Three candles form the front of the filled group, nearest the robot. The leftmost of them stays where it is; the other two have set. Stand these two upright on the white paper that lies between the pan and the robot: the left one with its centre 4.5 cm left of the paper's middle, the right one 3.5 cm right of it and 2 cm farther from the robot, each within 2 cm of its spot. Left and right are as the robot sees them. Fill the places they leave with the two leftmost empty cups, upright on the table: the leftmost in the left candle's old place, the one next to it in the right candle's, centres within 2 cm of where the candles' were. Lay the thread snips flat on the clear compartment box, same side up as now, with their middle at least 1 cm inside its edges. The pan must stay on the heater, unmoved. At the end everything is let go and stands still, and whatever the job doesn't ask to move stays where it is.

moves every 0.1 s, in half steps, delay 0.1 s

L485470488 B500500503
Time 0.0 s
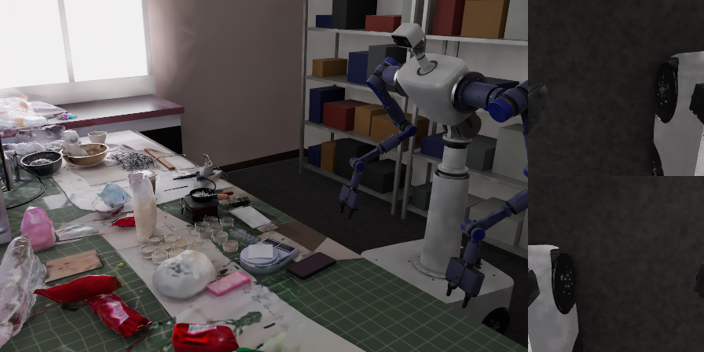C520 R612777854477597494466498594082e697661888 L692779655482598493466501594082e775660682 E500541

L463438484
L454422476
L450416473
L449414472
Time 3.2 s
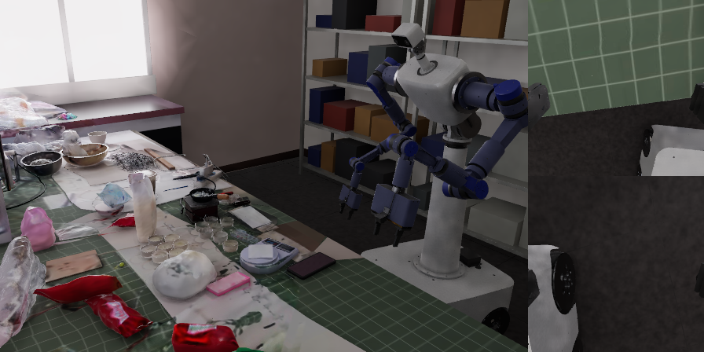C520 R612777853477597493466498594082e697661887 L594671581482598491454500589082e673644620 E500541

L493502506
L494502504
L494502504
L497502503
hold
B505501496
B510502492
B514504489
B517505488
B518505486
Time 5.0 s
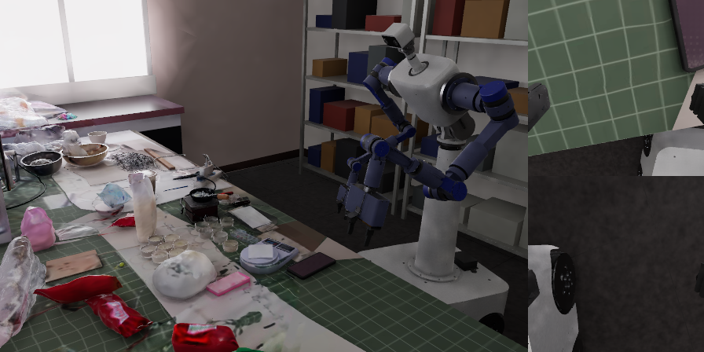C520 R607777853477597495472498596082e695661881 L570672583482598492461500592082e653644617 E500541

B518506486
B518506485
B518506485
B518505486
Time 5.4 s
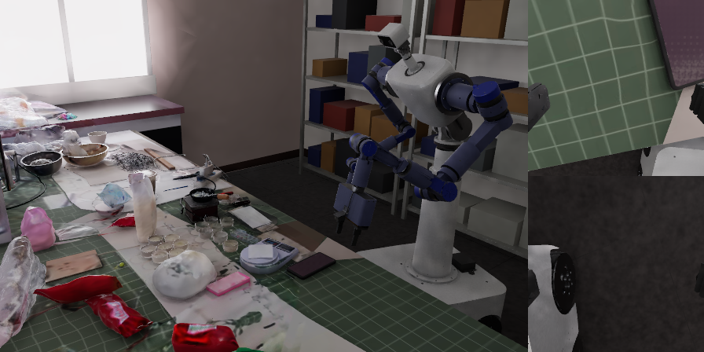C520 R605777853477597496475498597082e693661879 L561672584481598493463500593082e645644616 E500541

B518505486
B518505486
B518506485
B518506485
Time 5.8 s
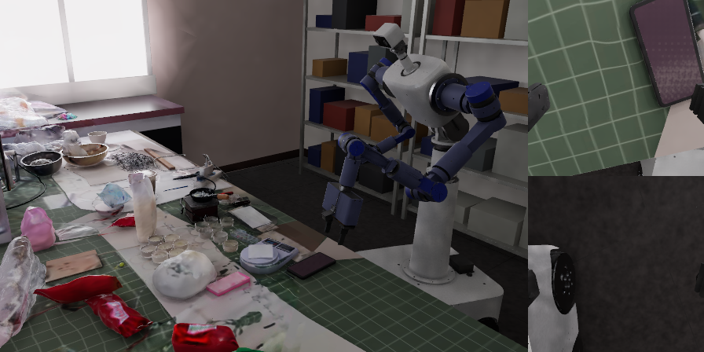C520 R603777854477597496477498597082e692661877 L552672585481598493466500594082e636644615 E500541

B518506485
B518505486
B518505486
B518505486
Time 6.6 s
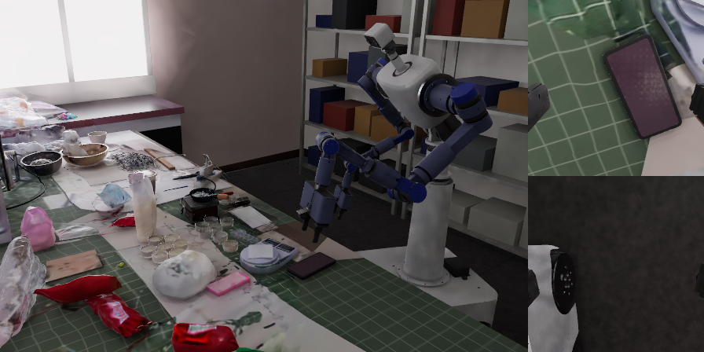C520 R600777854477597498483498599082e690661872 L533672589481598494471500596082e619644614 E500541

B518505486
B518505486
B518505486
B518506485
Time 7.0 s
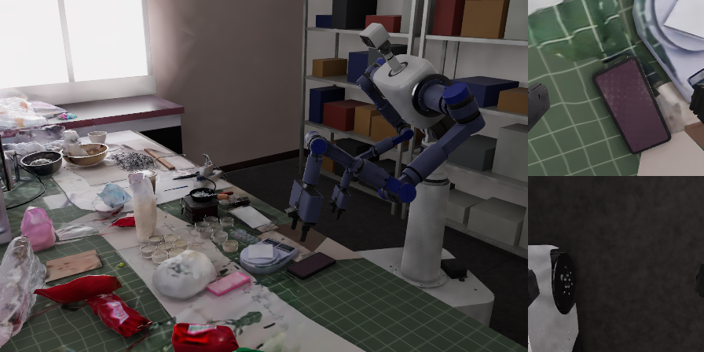C520 R598777854477597498486498599082e688661870 L524672591481598495474500597082e611644614 E500541

B518506485
B518506485
B518506486
B518505486
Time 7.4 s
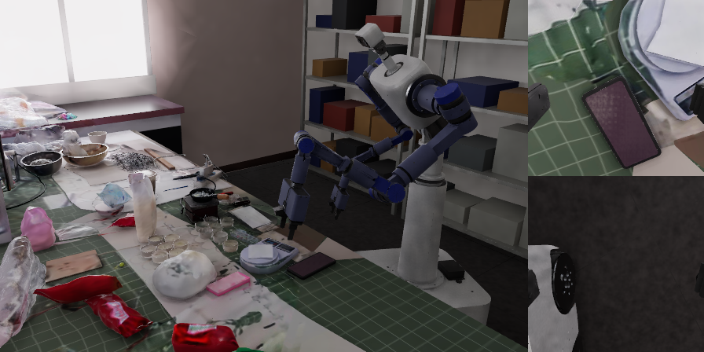C520 R596777855476597499489498599082e687661868 L515672594481598495477500597082e602644614 E500541

B518505486
B518505486
B517506486
B517506485
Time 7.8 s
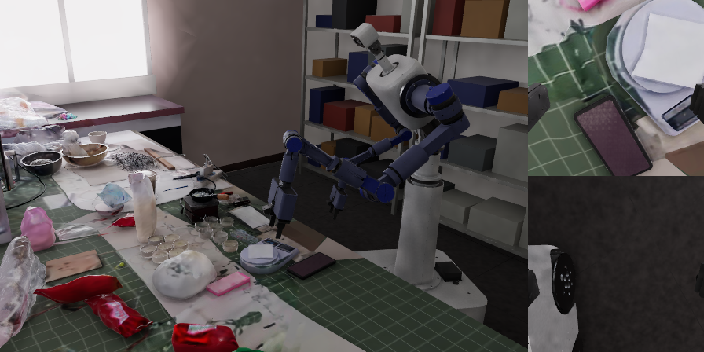C520 R594777855476597500491498600082e686661866 L506672596480598496479500598082e594644614 E500541

B517506485
B518505485
B518505486
B518505486
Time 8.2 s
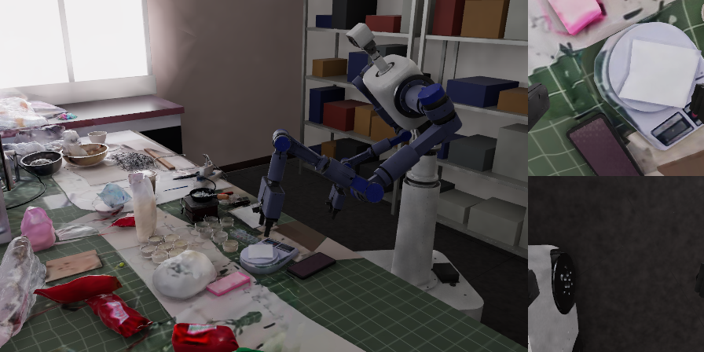C520 R593777855476597500494498600082e684661863 L497672599480598497482500598082e586644614 E500541

B518505486
B518505486
B518505485
B518505485
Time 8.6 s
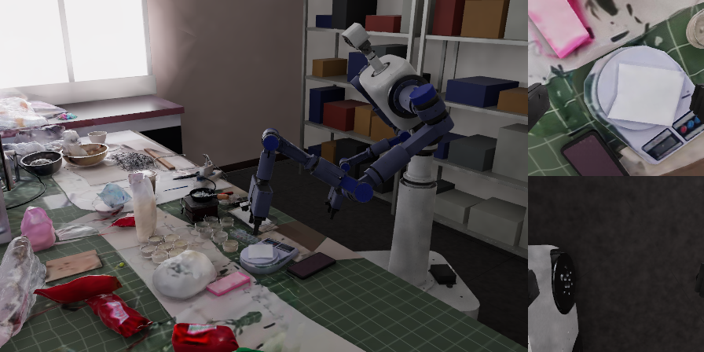C520 R591777856476597501497498600082e683661861 L489672602480598497485500599082e577644615 E500541

B518505485
B518505486
B518504486
B518504486
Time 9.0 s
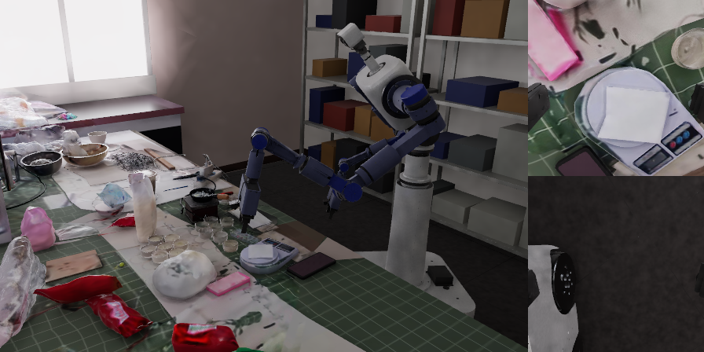C520 R589777856477597501500498600082e681661859 L480672606480598498488500599082e569644616 E500541

B518504486
B518504486
B519504485
B519504485
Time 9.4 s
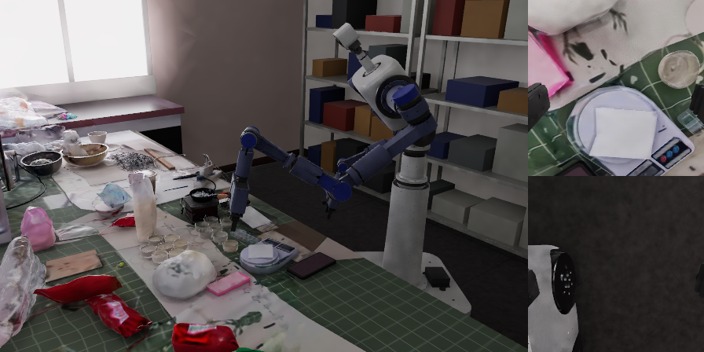C520 R588777856477597502502498600082e680661857 L471672609480598498490500600082e560644617 E500541

B519504485
B518504486
B518504486
B518504486
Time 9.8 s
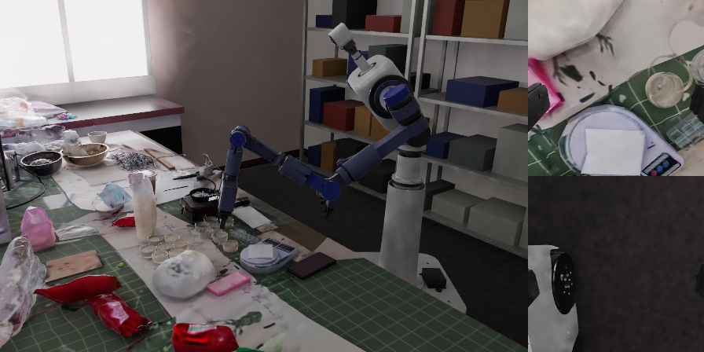C520 R586777857477597503505498600082e678661855 L463672613480598499493500600082e552644619 E500541

B518504486
B518505485
B518505485
B518505486
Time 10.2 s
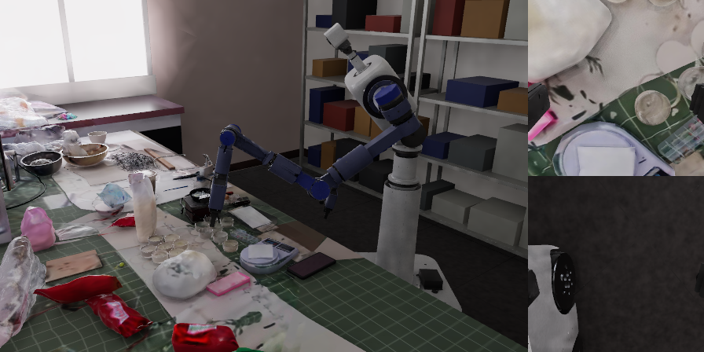C520 R584777858477597503508498600082e676661853 L454672618480598499496500600082e544644620 E500541

B519504486
B519504486
B519504486
B518504485
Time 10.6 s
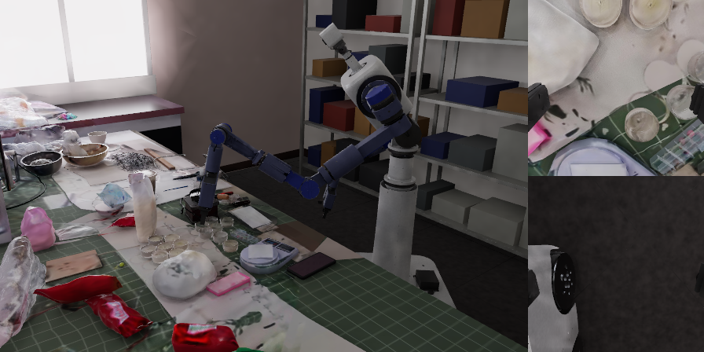C520 R583777858477597504511498599082e674661851 L446672622480598500499500600082e536644622 E500541

B518504485
B518504486
B518504486
B518504486
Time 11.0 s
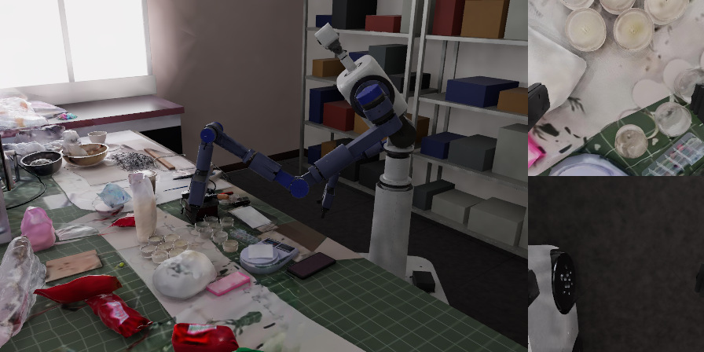C520 R581777859477597505514498599082e673661849 L438672627480598500501500600082e527644624 E500541

B519504485
B519504485
B519505485
B518505485
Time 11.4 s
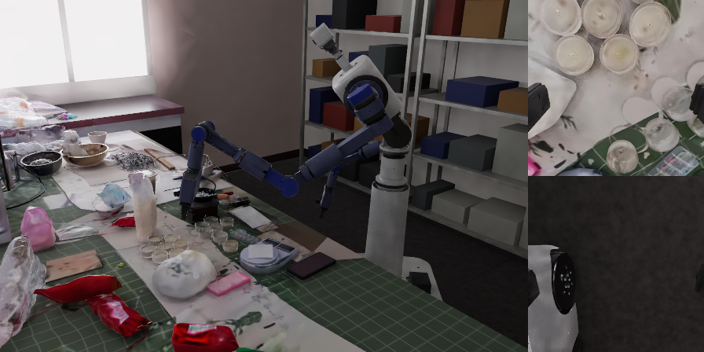C520 R579777860477597505516498599082e671661848 L430672632480598501504500600082e519644627 E500541

B513503490
B508502494
hold
hold
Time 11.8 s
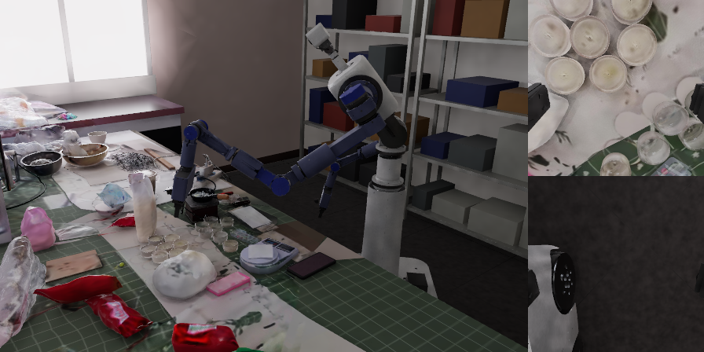C520 R579777860477597506518498598082e669661847 L425672635480598501506500600082e514644628 E500541

hold
hold
E630602
E630602
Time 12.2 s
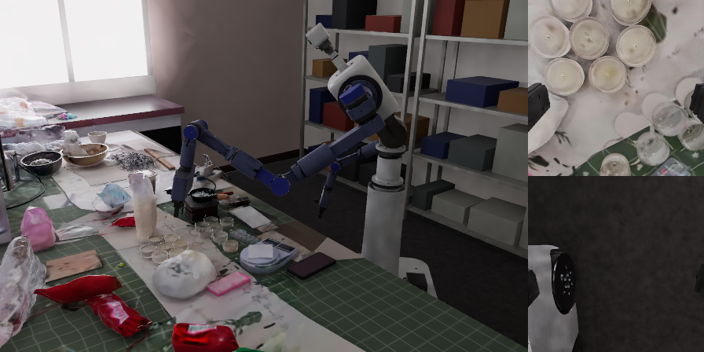C520 R579777860477597506518498598082e669661846 L425672635480598501506500600082e514644628 E506546

E583555
E522512
hold
hold
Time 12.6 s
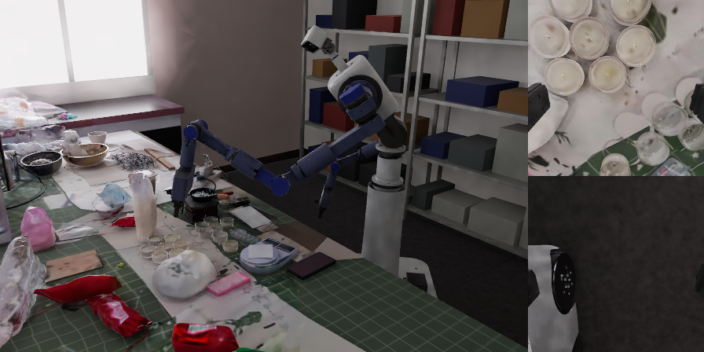C520 R579777860477597506518498598082e669661846 L425672635480598501506500600082e514644628 E526561

L496504509500508500500e498496500
L486518530497524495500e488486498
L477538547494542491500e476470497
L474552552492554486500e468458498
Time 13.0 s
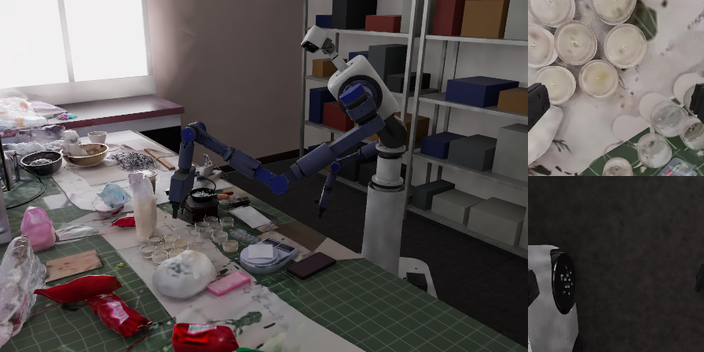C520 R578777860477597506518498598082e669661846 L422677642484599503526502597082e511641628 E526561

L476562542493556484500e464450499
L480564521493552484500e465446500
L484560497494542487500e467448500
L486548479496532489500e474454499
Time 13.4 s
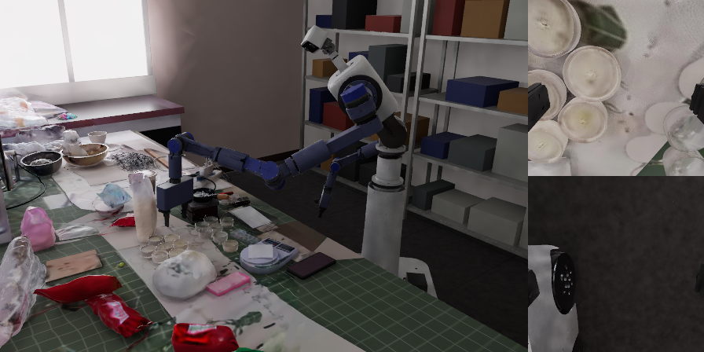C520 R579777861477597506518498598082e670661846 L418691647497600502562501579082e505631628 E526561

L487532471498522491500e479462502
L492516478499510496500e487476502
L498506491e496492497
hold
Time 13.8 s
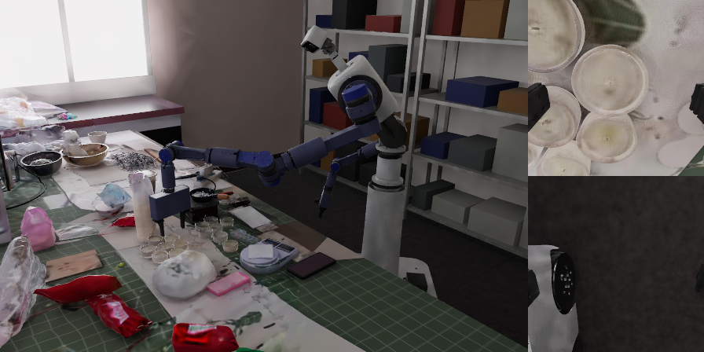C520 R579777861477597506518498598082e670661846 L416696643501600501570499572082e501625628 E526561

hold
hold
hold
L498512498500500500480
L495522495500500500480
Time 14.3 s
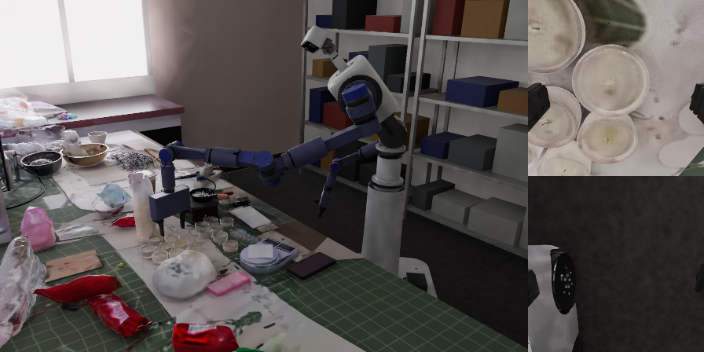C520 R579777861477597506518498598082e670661846 L416696642501600501570499572072e501625628 E526561

L497516495500500500491
L500518500
L502526500
L500528500
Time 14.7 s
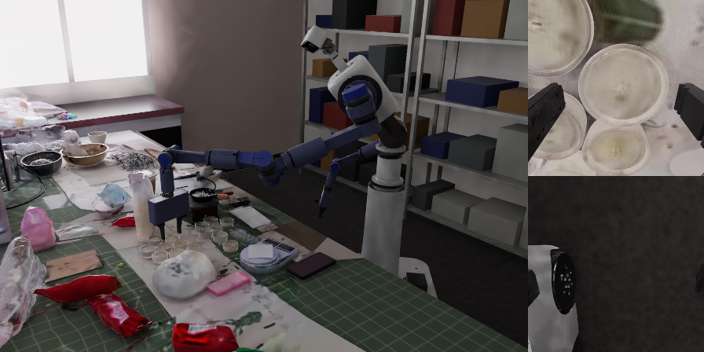C520 R579777861477597506518498598082e669661846 L415700641500600501569499572064e501625629 E526561

L500518500
L500514502
L506528501
L504514503500502500484
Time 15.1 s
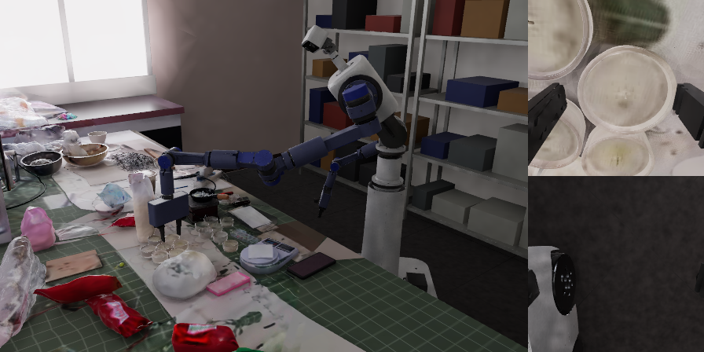C520 R577777860477597506518498598082e669661847 L415701641500600501569500572062e501625630 E526561

R506502499 L502514500498502500484
R506502499 L513524498498500498492
R504502501 L500500500500500500500 B500500500
L500500500500500500500
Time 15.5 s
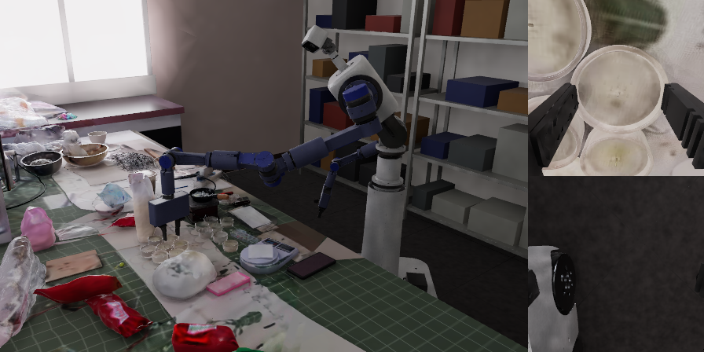C520 R578777860477597506518498598082e669661847 L415700641499600501569500572048e502626629 E526561

L504520499
L502504502
L502502500
L504502501
L504500499
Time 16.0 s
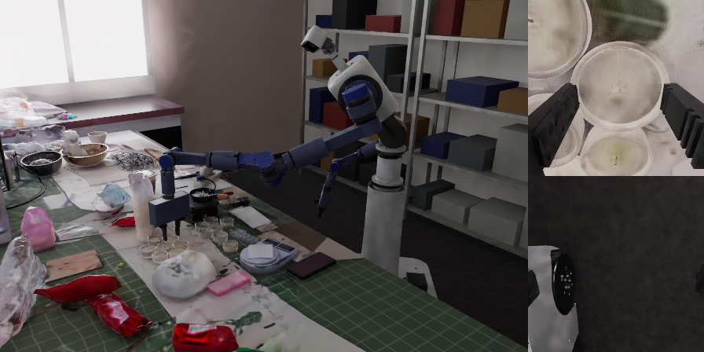C520 R578777860477597506518498598082e669661847 L415701641499600501569500572048e502626629 E526561

hold
L502504502
L502504500
L500496500
L500486502500504498500
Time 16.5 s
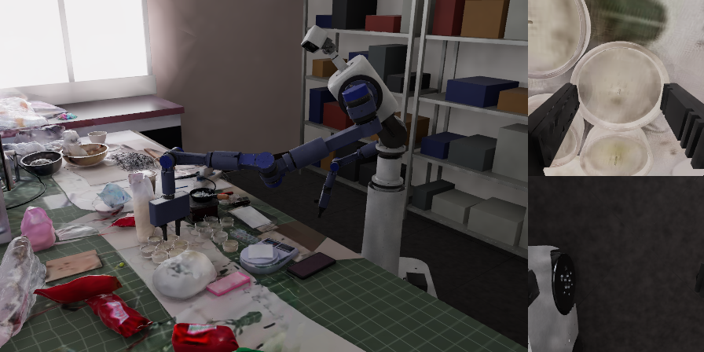C520 R578777860477597506518498598082e669661847 L416701641499600501569500572047e502626629 E526561

L500490502500504498517
L497496504500500500517
L497500504500500500507
L499500504
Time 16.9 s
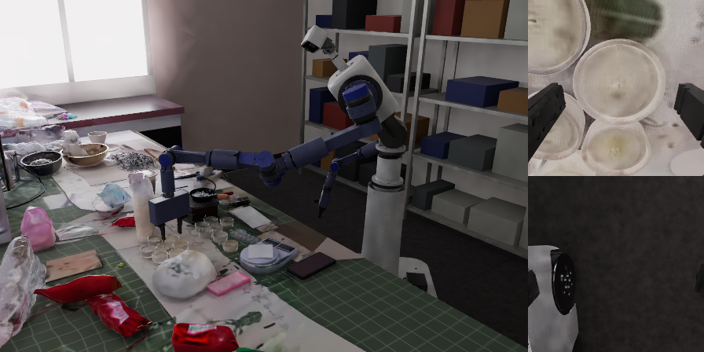C520 R578777860477597506518498598082e669661847 L416699641500600501570499572064e502626629 E526561

L499500504
L499500504
hold
hold
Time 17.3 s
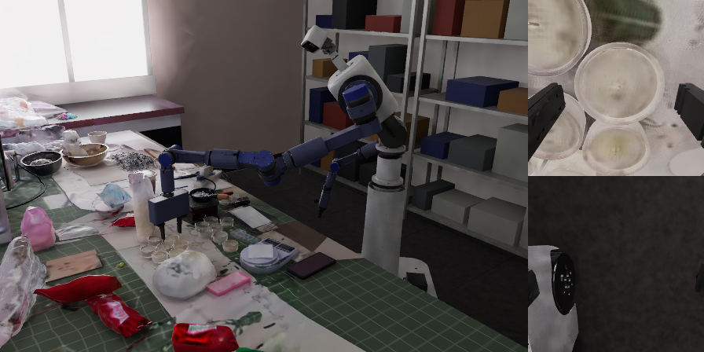C520 R578777860477597506518498598082e669661847 L415699642500600501570499571064e502625629 E526561

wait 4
L500504502500500500496
L500506500
L500508500
L500508500
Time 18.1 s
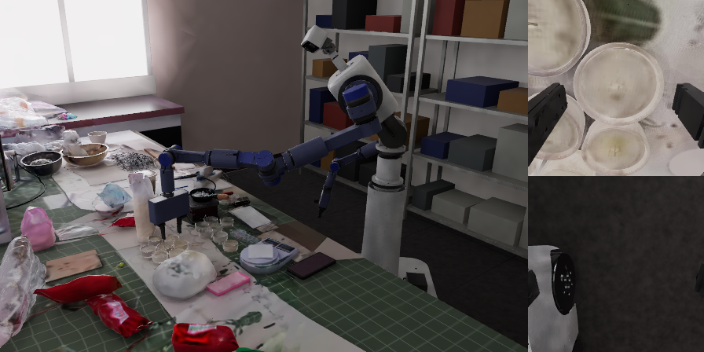C520 R578777860477597506518498598082e669661847 L416699641500600501570499572062e502625630 E526561

L500506500
L500508502
L500508502
L502506500
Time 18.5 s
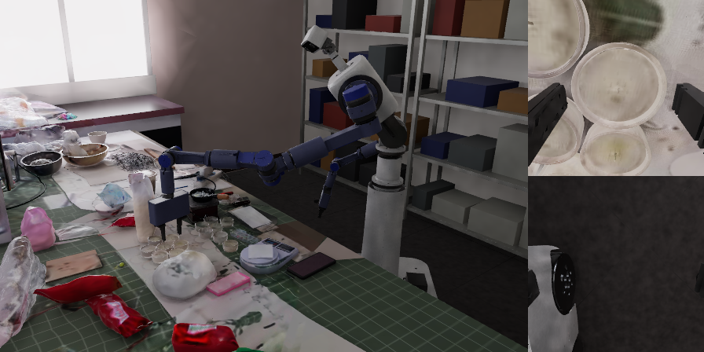C520 R578777860477597506518498598082e669661847 L415700642500600501570499572062e502625630 E526561

L502506500
L500508500
L500508500
L500508500
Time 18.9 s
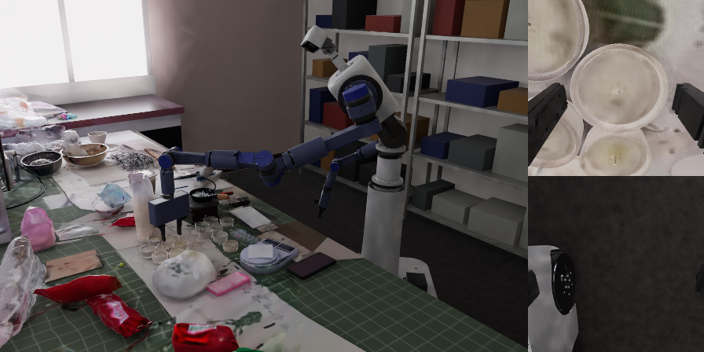C520 R578777860477597506518498598082e669661847 L415701642500600501570499572061e502625630 E526561

L500508500
L500500500
L500500500
hold
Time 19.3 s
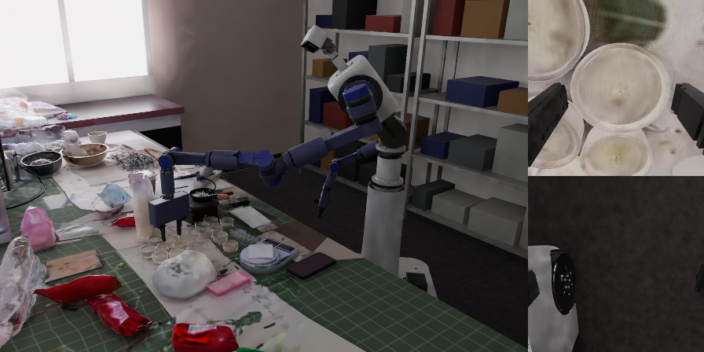C520 R578777860477597506518498598082e669661847 L415701641500600501570499572061e502625630 E526561

hold
L500492500500494500500
L500480500498488500500
L507484495498478500500
L514492491500468500500
L519498485500466500500
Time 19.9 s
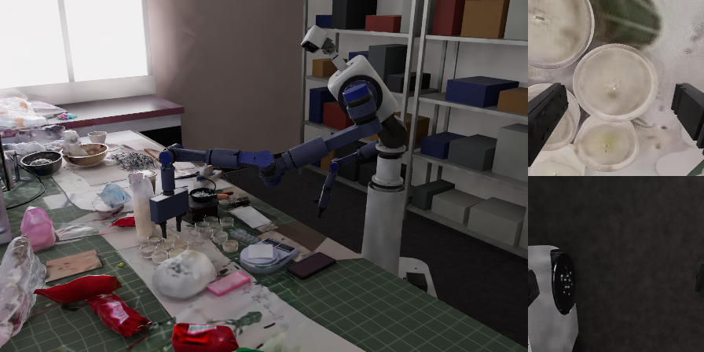C520 R578777860477597506518498598082e669661847 L416697641500600500557500582061e503626628 E526561

L520500483500468498500
L512502490500482498500
L512502492500484500500
L514500491500476500500
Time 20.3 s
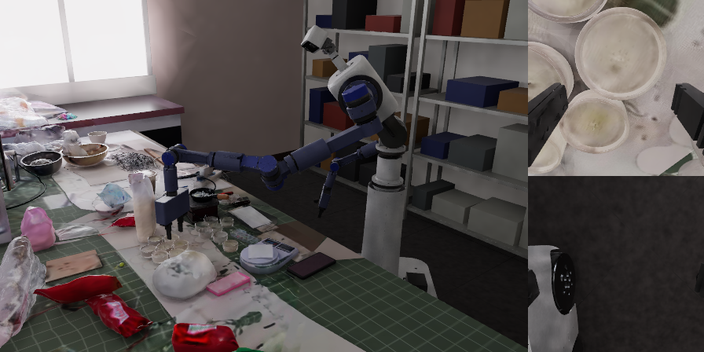C520 R578777860477597506518498598082e669661847 L420697639500600501540499592061e505629624 E526561

L514502489500478500500
L514502491500480500500
L512502490500482500500
L510502492500484500500
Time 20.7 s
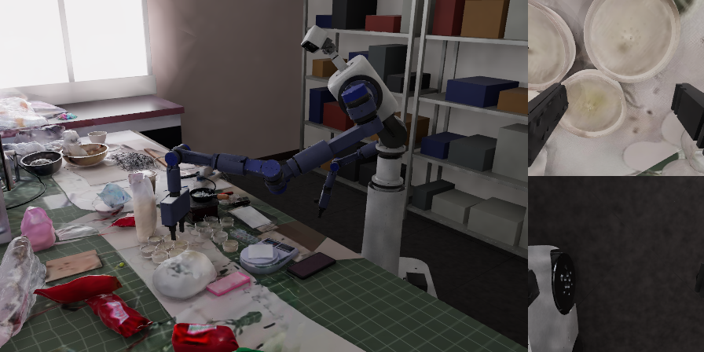C520 R578777860477597506518498598082e669661847 L422697637500600501525499597061e508631621 E526561

L510502492498484500500
L509502494498484500500
L509502494500486500500
L507502493500488500500
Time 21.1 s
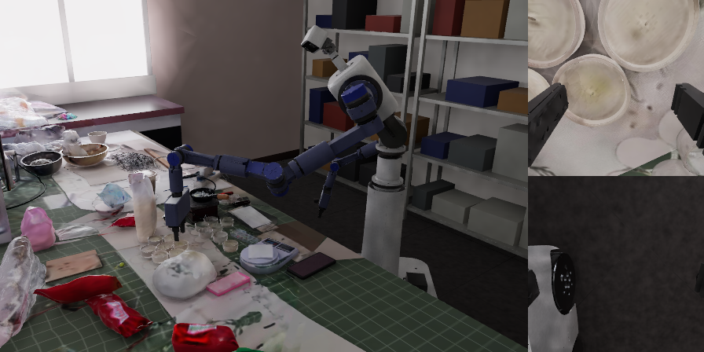C520 R578777860477597506518498598082e669661847 L424697636500600500513500599061e509632619 E526561

L505502495500488500500
L505502495500488500500
L505502495500492500500
L505502497500492500500
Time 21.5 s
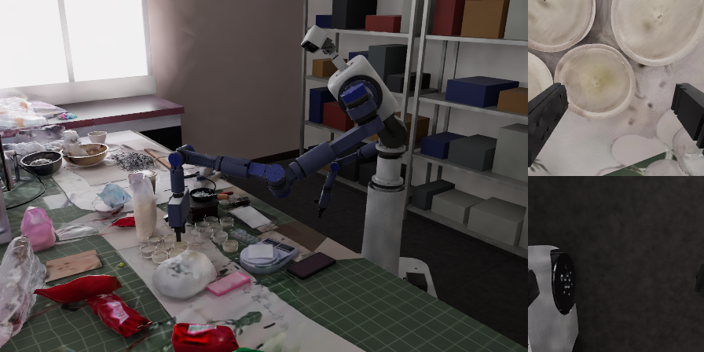C520 R578777860477597506518498598082e669661847 L425697635500600500505500600061e510633618 E526561

L505502497500490498500
L505502497500490498500
L505502497500490500500
L505502497500492500500
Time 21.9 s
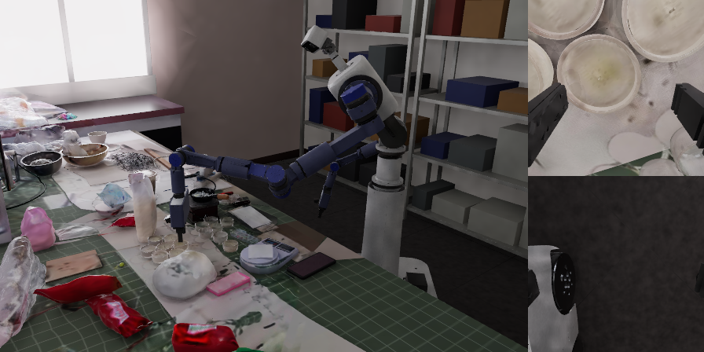C520 R578777860477597506518498598082e669661847 L426697634500600501497499600061e511634618 E526561

L505502497500492500500
L503502496500490500500
L503502496500492500500
L503502496500490500500
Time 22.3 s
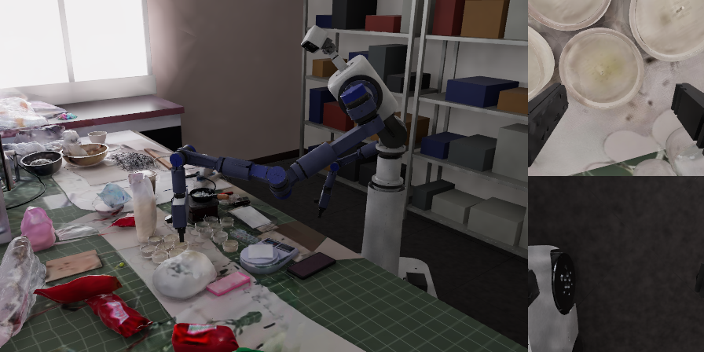C520 R578777860477597506518498598082e669661847 L427696634500600501491499600061e512635617 E526561

L505502497500484500500
L505502497500482500500
L505502497498484500500
L502502498498492500500
